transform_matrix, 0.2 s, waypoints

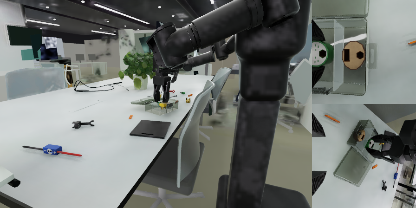R 475 -281 130, -1 87 -50, 97 13 22, 55. L 418 -13 48, 2 3 -100, -94 35 -1, 41. Camera 89 833 297, 38 -89 -28, -92 -39 -1
right matrix: -0.257 0.966 -0.007 0.475 0.481 0.134 0.866 -0.281 0.838 0.219 -0.499 0.130; gripper: 0.055
left matrix: -0.348 -0.937 0.020 0.418 -0.937 0.349 0.025 -0.013 -0.031 -0.010 -0.999 0.048; gripper: 0.041

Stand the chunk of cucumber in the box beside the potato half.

right matrix: -0.256 0.967 -0.007 0.475 0.482 0.134 0.866 -0.281 0.838 0.219 -0.500 0.130; gripper: 0.056
left matrix: -0.351 -0.936 0.012 0.416 -0.936 0.351 0.025 -0.014 -0.028 -0.003 -1.000 0.038; gripper: 0.029
